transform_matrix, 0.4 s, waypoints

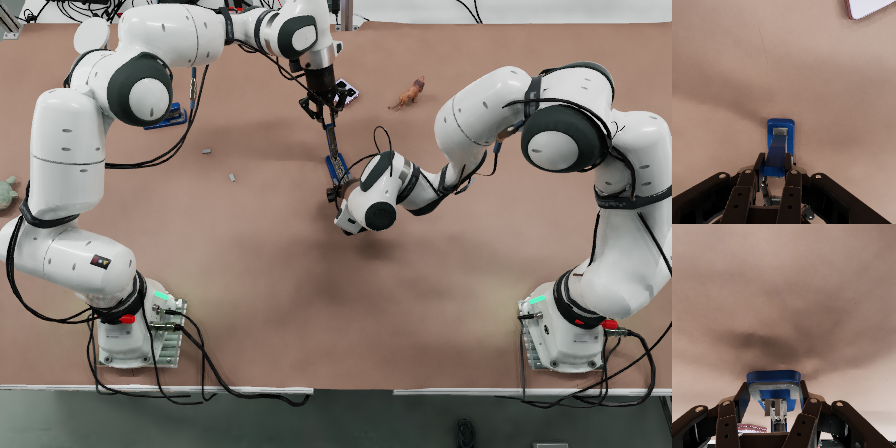R 354 10 17, 63 21 -75, -33 94 -1, 57. L 484 58 123, -38 -14 -92, 34 -94 0, 25. Camera -286 19 1137, 42 1 -91, 1 -100 -1
right matrix: -0.702 -0.329 0.632 0.354 -0.253 0.944 0.210 0.010 -0.666 -0.013 -0.746 0.017; gripper: 0.057
left matrix: 0.862 0.341 -0.376 0.484 0.312 -0.940 -0.139 0.058 -0.401 0.003 -0.916 0.123; gripper: 0.025

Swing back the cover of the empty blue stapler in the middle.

right matrix: -0.706 -0.323 0.630 0.356 -0.243 0.946 0.213 0.011 -0.665 -0.003 -0.747 0.016; gripper: 0.017
left matrix: 0.875 0.322 -0.361 0.498 0.297 -0.947 -0.125 0.061 -0.382 0.002 -0.924 0.112; gripper: 0.000
